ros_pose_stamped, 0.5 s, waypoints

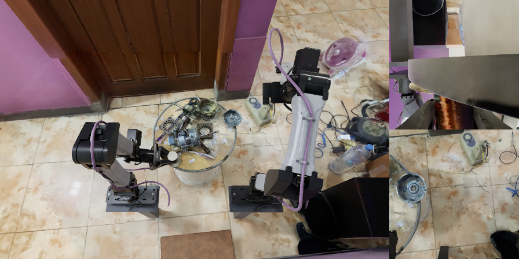R 278 -301 320, 49 -3 -87, -1 -100 3, 90. L 152 93 38, 3 -91 -41, 100 3 2, 28. Camera -181 -27 968, 45 2 -89, 0 -100 -2
right_pose: {position: {x: 0.2782, y: -0.3007, z: 0.3202}, orientation: {x: 0.967, y: -0.001, z: 0.255, w: 0.015}}
right_gripper: {position: 0.0896}
left_pose: {position: {x: 0.1516, y: 0.0933, z: 0.0376}, orientation: {x: 0.589, y: 0.596, z: -0.374, w: 0.397}}
left_gripper: {position: 0.0277}

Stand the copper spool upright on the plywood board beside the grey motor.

right_pose: {position: {x: 0.2782, y: -0.3006, z: 0.3202}, orientation: {x: 0.967, y: -0.001, z: 0.255, w: 0.015}}
left_pose: {position: {x: 0.1490, y: 0.0924, z: 0.0392}, orientation: {x: 0.586, y: 0.597, z: -0.385, w: 0.391}}
left_gripper: {position: 0.0448}
